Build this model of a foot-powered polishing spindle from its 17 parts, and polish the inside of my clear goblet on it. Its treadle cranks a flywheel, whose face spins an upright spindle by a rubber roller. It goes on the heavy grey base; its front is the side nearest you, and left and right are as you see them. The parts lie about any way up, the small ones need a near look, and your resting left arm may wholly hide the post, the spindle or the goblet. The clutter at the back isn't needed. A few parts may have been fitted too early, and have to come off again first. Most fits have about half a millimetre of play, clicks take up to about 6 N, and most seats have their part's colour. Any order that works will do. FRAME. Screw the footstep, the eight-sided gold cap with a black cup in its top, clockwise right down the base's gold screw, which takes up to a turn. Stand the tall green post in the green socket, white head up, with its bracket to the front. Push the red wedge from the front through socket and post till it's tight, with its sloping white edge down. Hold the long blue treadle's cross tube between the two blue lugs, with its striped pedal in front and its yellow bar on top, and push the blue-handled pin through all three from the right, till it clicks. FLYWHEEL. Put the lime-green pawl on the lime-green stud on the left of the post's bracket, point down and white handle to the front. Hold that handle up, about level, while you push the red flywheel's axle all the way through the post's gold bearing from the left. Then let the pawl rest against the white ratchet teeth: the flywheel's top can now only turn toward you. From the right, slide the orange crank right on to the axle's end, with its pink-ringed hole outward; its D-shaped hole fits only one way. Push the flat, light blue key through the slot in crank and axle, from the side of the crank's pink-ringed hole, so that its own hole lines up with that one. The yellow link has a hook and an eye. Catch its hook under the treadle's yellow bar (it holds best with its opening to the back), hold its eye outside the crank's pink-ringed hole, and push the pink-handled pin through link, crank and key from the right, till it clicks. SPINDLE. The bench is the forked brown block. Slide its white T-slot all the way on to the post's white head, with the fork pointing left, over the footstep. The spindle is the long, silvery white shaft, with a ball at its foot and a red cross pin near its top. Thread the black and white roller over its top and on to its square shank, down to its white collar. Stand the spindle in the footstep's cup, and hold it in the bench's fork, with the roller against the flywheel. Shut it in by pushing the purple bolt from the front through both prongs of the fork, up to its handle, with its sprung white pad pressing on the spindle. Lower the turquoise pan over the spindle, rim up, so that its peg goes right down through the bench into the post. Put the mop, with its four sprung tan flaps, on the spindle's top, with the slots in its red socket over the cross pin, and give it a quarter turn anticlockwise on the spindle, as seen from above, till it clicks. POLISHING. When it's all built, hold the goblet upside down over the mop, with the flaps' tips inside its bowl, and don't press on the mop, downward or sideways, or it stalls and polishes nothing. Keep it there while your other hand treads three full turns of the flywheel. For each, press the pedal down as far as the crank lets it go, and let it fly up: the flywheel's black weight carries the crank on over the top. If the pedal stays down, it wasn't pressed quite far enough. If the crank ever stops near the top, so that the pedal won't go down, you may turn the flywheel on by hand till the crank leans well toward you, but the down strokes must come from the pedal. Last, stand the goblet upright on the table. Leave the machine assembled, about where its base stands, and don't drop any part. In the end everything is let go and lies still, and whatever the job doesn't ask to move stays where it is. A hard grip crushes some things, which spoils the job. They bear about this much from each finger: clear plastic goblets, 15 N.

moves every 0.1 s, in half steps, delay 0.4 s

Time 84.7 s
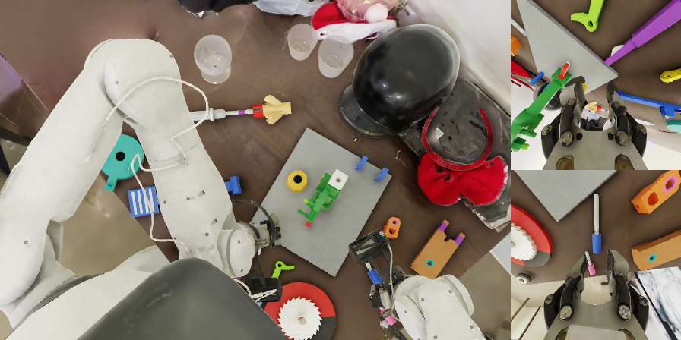C580 R562804248489598514588504547034e580696176 L504802275533592523407536491036e454697318

L456502510478470488500
L454502511478470488500
L456502510478470488500
L456502513478470488500
L458500513478470488500
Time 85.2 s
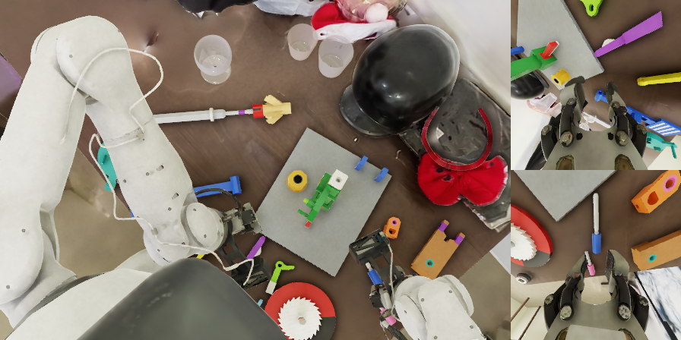C580 R562805248489598514588503547034e580696176 L494801277540590515419543460036e435700325

L457500514478468488500
L457500514478468488500
L455502515479468490500
L455502515479468490500
L457502514480468487500
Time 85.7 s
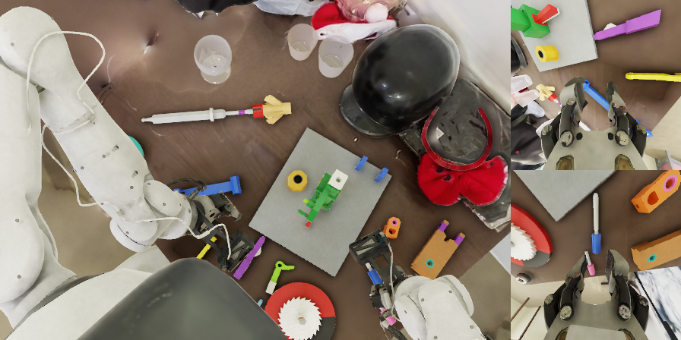C580 R562805248489598514588503547034e580696176 L485801281548587509439541432036e412701326

L455502515480468487500
L452504515478468488500
L452504515478468488500
L451506516481468489500
L451508516481468489500
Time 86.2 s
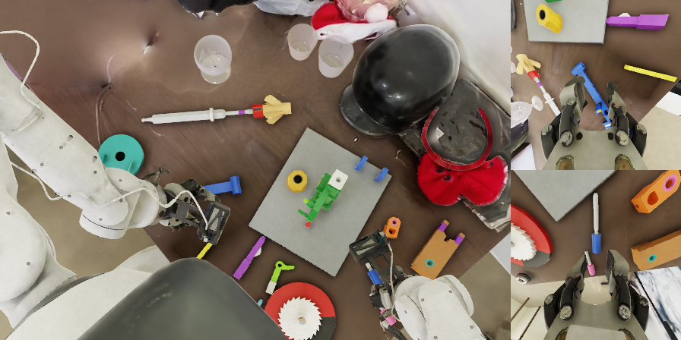C580 R562805248489598514588503547034e580696176 L475800285557582508466532411036e390700320

L451512513481470489500
L453512509483474489500
L461512507487482494500
L469512504491486497500
L476510504492488496500
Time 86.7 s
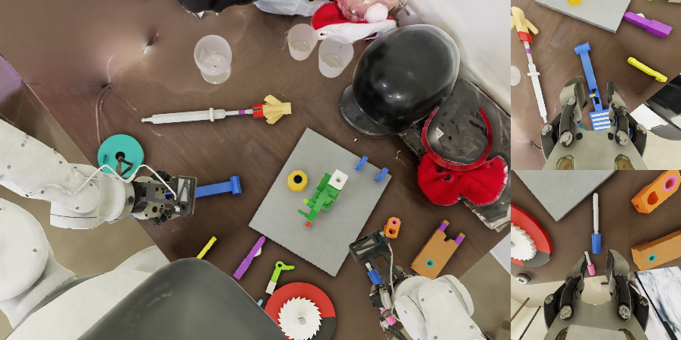C580 R562805248489598514588503547034e580696176 L465800289565575510496516401036e373697310

L477510501493490497500
L479508502495492496500
L481508501495492496500
L481510501494492499500
L483508499494494499500
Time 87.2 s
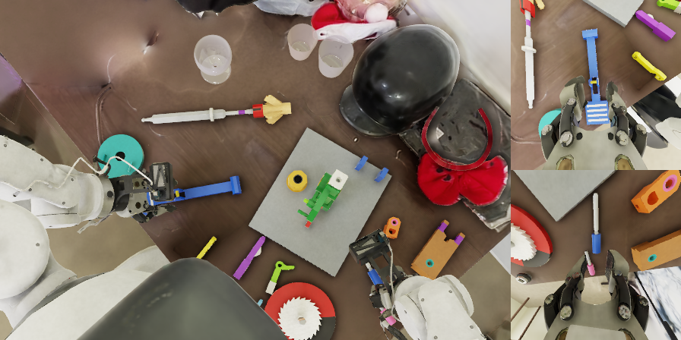C580 R562805248489598514588503547034e580696176 L458801291568572513512506401036e368695305

L486506500496496498500
L490506499
L494504499
hold
hold
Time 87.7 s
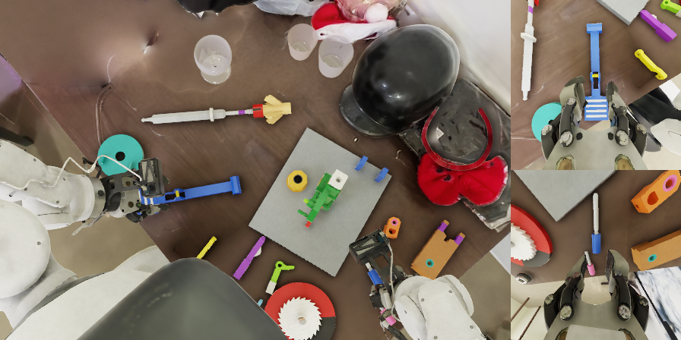C580 R562805248489598514588503547034e580696176 L454803291570570514518502402036e367695304

R497520502
R496540505
R494532502
R496524498
R496522501
R497516499499498498466
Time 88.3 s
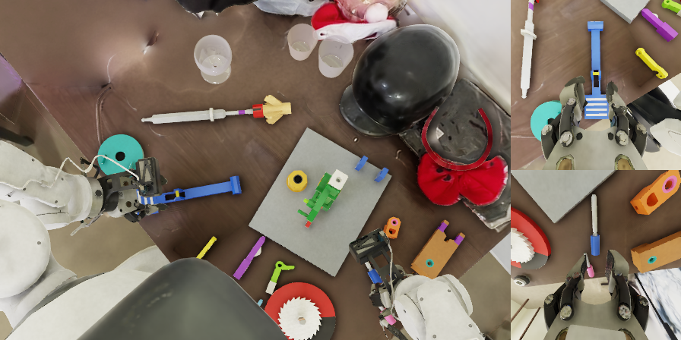C580 R562807249489598515589503546034e580697177 L454803292570570514518501402036e367695304

R498506497499498498466
R499502498500500500480
R499502498500500500486
R498502497500500500486
R498500497500500500486
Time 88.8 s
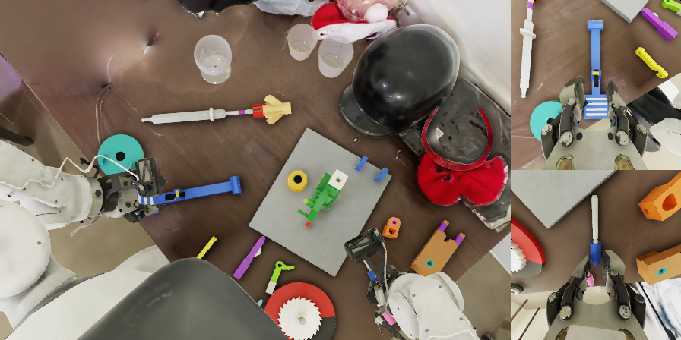C580 R562812250489598514588503547018e580700180 L453803291570570514518501402036e367695304

R498486497
R499470498
R501460504
R502458506
R501474504
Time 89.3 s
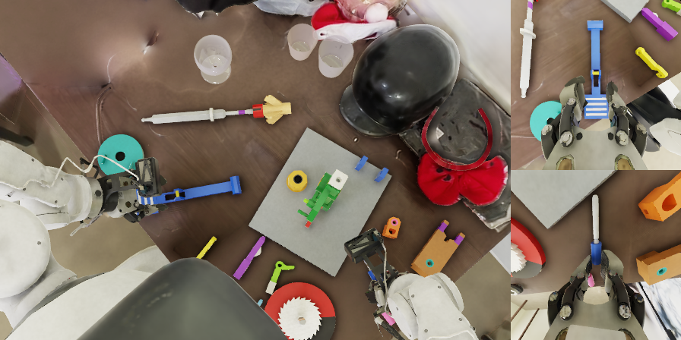C580 R561812249490598514588502547016e580700180 L453803291570570514518501402036e367695304

R501488504
R499496503
R499496503
R499496503
hold
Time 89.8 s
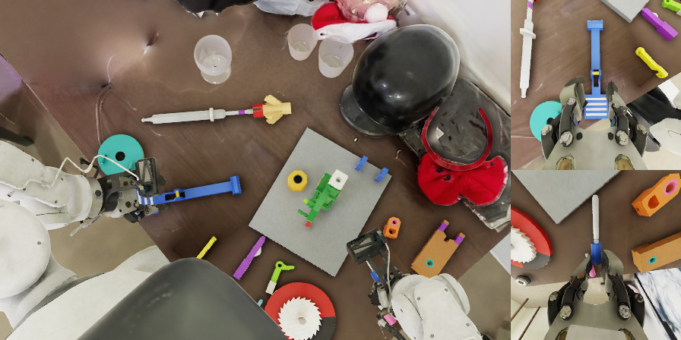C580 R561805249490598514588503547016e580697177 L453803291570570514518501402036e367695304

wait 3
R519490521505488497490
R536478543510478493490
R539478544509484492490
R535482546507484493490
R538484554510480493490
R538482554510482493490
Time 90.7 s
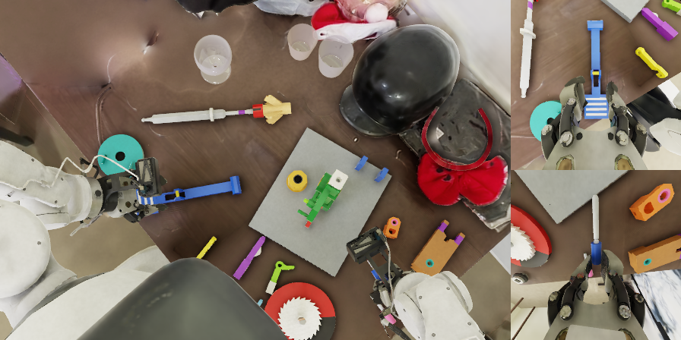C580 R563803252489598516585501552016e580696178 L453803291570570514518501402036e367695304

R535488553510482493490
R534490562510480493490
R531494558510482493490
R530500559510482493490
R527506559508480494490
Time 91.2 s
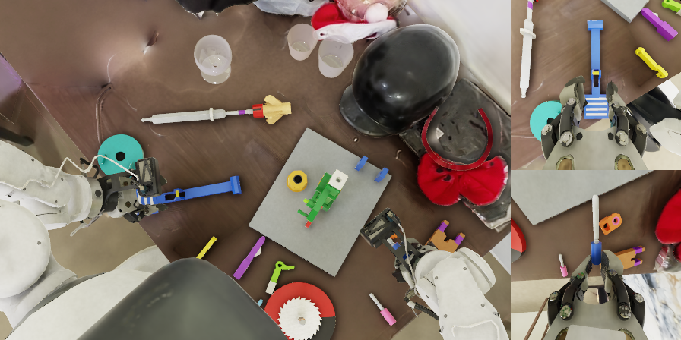C580 R571799262492597521576492564016e579695183 L453803291570570514518501402036e367695304

R524506554508482494490
R515506533504490495490
R512510526502492496490
R510510527505490497490
R511510524506492498490
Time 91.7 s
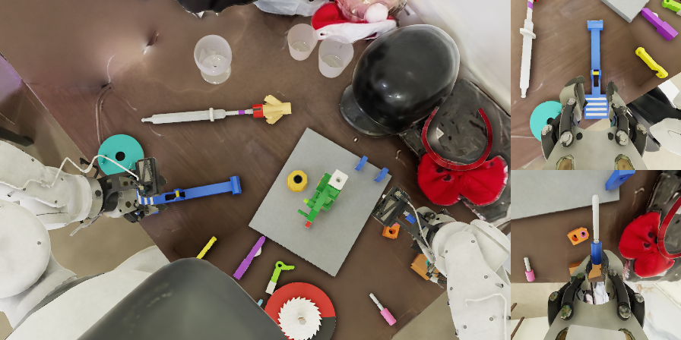C580 R579797279492595530561481577016e577696193 L453803291570570514518501402036e367695304

R508510519503494498490
R507510517502494499490
R504508514502494499490
R506508513
R505508511502496499490
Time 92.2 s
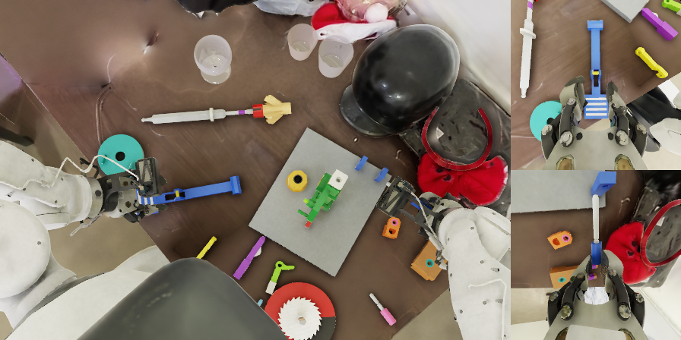C580 R583799286492594533554476581016e575699198 L453803291570570514518501402036e367695304

R503506512503496498490
R506506508
R501506504e494494513
R501504502e497494509
hold
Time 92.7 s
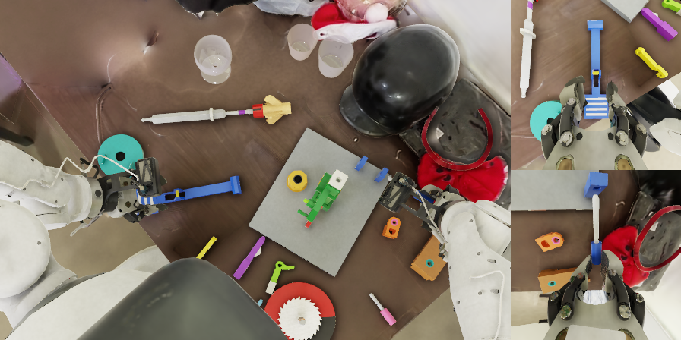C580 R584800290492593535550474582016e574701201 L453803291570570514518501402036e367695304

hold
hold
hold
L517518503
L533534507
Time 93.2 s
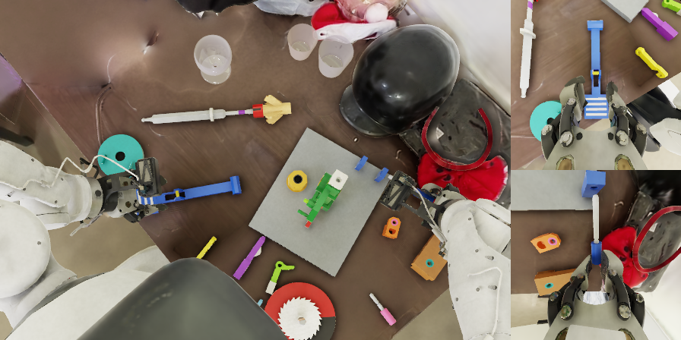C580 R584801291492593535550473582015e573700203 L453803291570570514518501402036e367695305

L530526502
L522520500499502498500
L521522503
L517514503500500500464
L507504500500502500464
L503500501500500500477
L503500501500500500479
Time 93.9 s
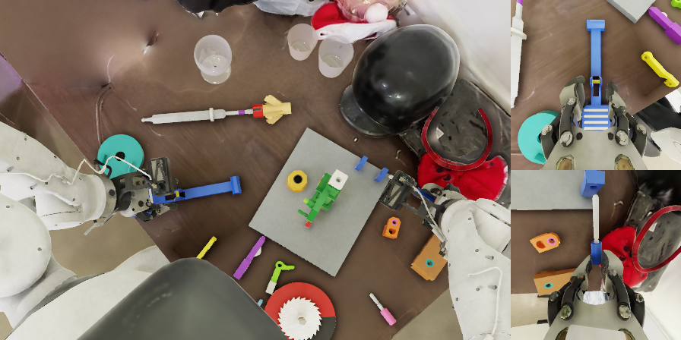C580 R584801291492593535550473582015e573700203 L459809293570570514519500402036e377700313

L502500499500500500479
L502500499502500499479
L502484499
L502470499
L503460501
L504460502
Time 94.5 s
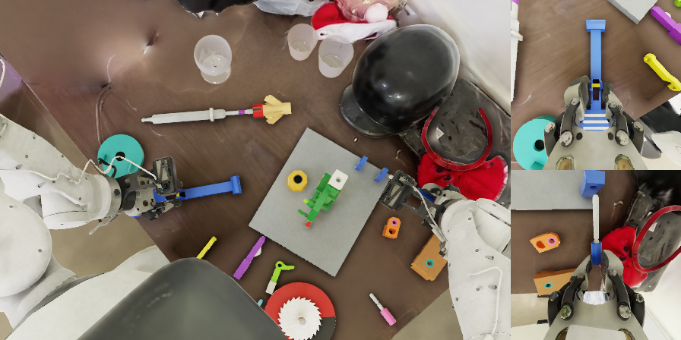C580 R584801291492593535550473582015e573700203 L460810293570570514519500402022e379701314

L504474502
L504488502
hold
hold
hold
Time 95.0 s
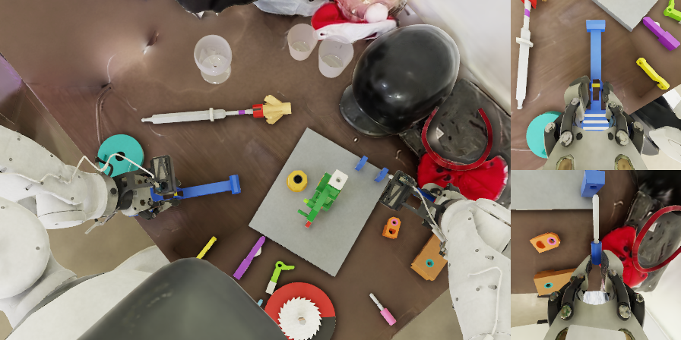C580 R584801291492593535550473582015e573700203 L460804293570570514519500402022e373698310

L511486481487506502490
L521474460473514503490
L540462459469510501490
L549464462468506502490
L558466461471502500490
L562468466476498499490
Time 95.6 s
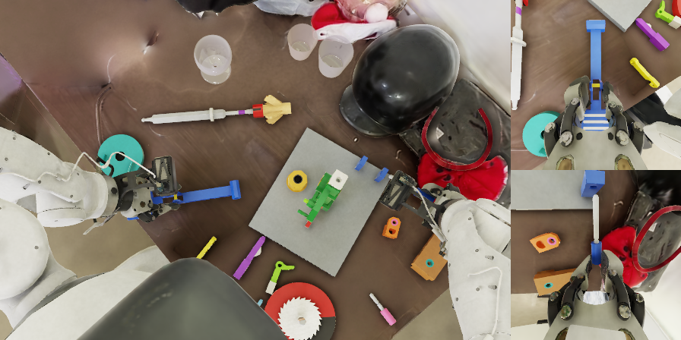C580 R584801291492593535550473582015e573700203 L461802289569572506516493401022e371696308

L554474469481498501490
L557476474486494500490
L563478472486490500490
L567478470487492499490
L565482471490490499490
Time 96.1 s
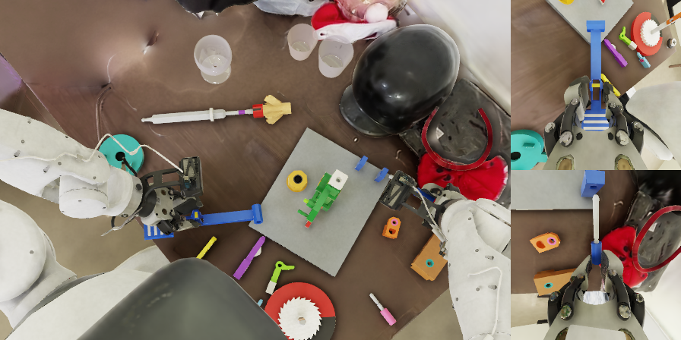C580 R584801291492593535550473582015e573700203 L473795279567572485515467407022e375697311

L567482475493488500490
L563482475494488499490
L541488482496494498490
L533492485499494498490
L535494491500490500490
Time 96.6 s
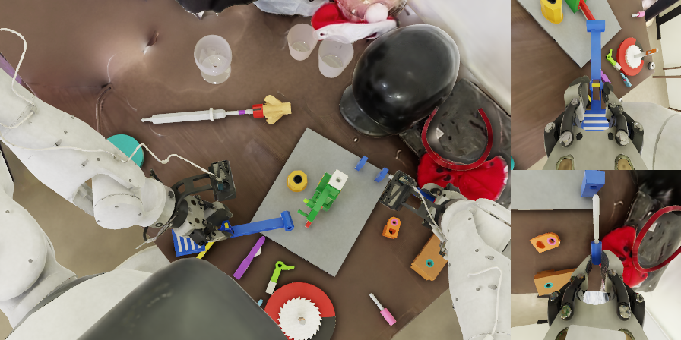C580 R584801291492593535550473582015e573700203 L488791273568572484525457413022e390700320

L534492487502494499490
L528494491502494499490
L522496493
L518496495500496500490
L517496496
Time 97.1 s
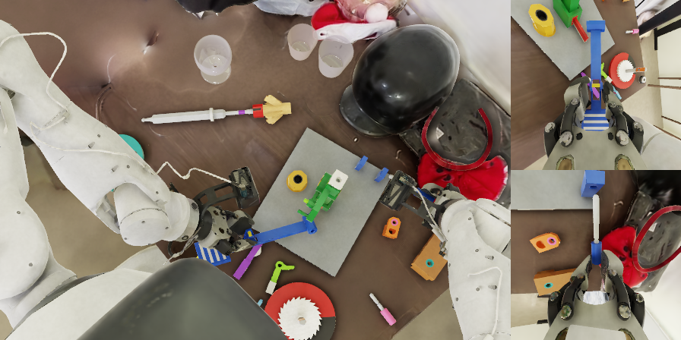C580 R584801291492593535550473582015e573700203 L498788269569571488532455417022e402706324

L517496496502496499490
L515498497
L514498496500496500490
L509498499
L504498499
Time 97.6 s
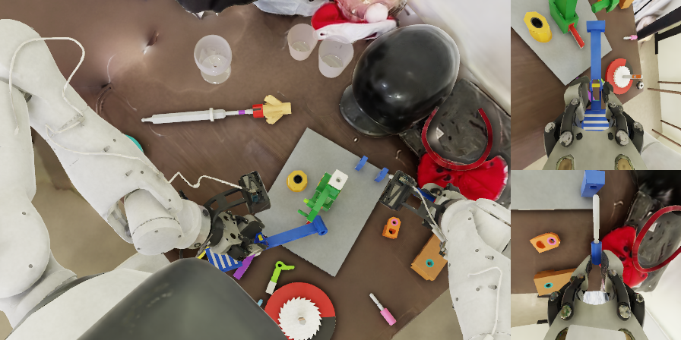C580 R584801291492593535550473582015e573700203 L503787268569572492535456418022e407709324

hold
hold
Le522480507
Le542460513
Le552450513
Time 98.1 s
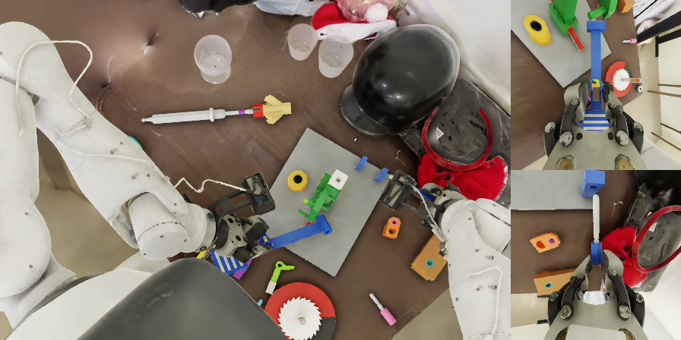C580 R584801291492593535550473582015e573700203 L505787267570572493537456418022e410710325

Le555446511
L499502506e562442507
L498502508e569436502
L498502511e571432498
L496502512e575430494
L496504515e576430488
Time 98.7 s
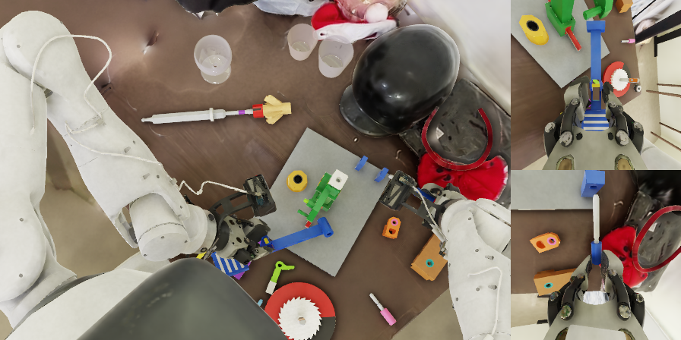C580 R584801291492593535550473582015e573700203 L505786266570571492536455418022e419703326

L496504515e577432482
L497502517e577434478
L498502516e578434472
L498502516e578438465
L497502514e577440461
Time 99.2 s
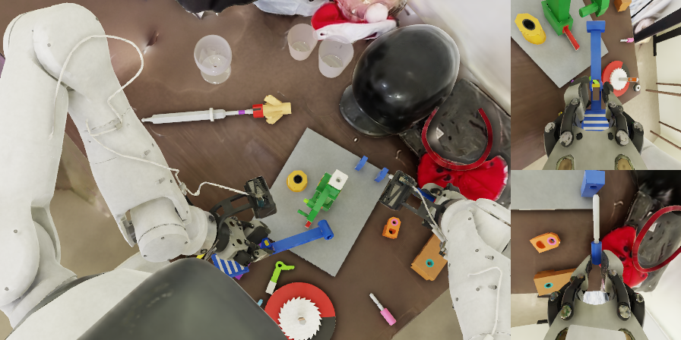C580 R584801291492593535550473582015e573700203 L505787265570571491536455418022e432692326

L500500514e577444456
L499500513e566452459
L499500513
L499500510
L502500506
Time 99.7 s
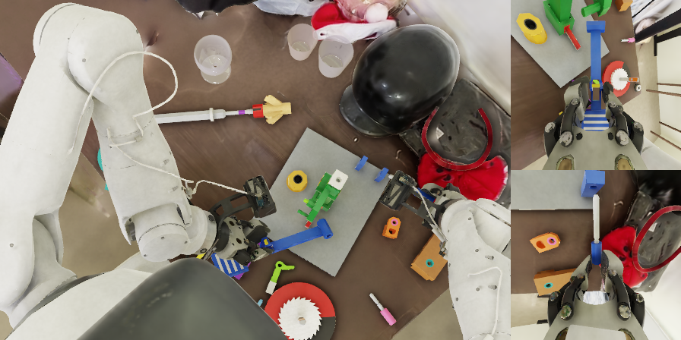C580 R584801291492593535550473582015e573700203 L505787266570571492536455418022e446682321

hold
hold
hold
L528496496503490501490
L557494488507482500490
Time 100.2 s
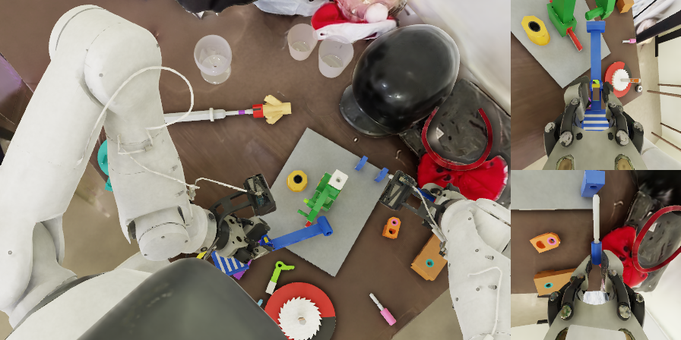C580 R584801291492593535550473582015e573700203 L505787267570572493537456418022e452677317

L575488476508482497490
L552492477503488498490
L553494482506486498490
L562498488514478503490
L567494482512482499490
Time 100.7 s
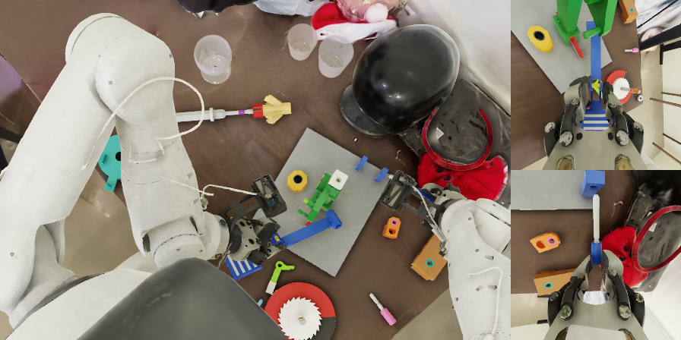C580 R584801291492593535550473582015e573700203 L512786268569572503545460420022e457679314

L567500485516480499490
L567508496523474502490
L564512496524474503490
L557516506524472503490
L543524517525472505490
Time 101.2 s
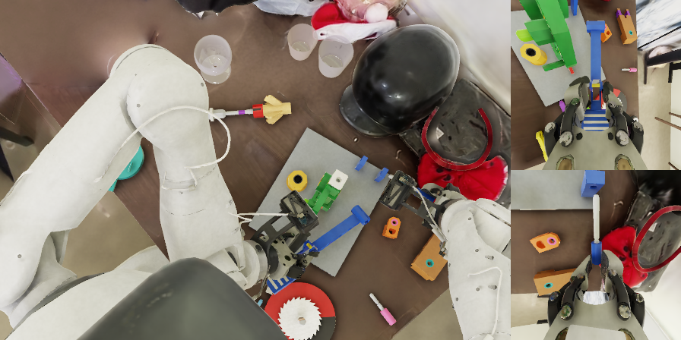C580 R584801291492593535550473582015e573700203 L526785266566571523559469425022e468687307

L529528522522476507490
L518522517515484504490
L508518516509488503490e519506463
L501520519508490504490e515502468
L503514519508492502490
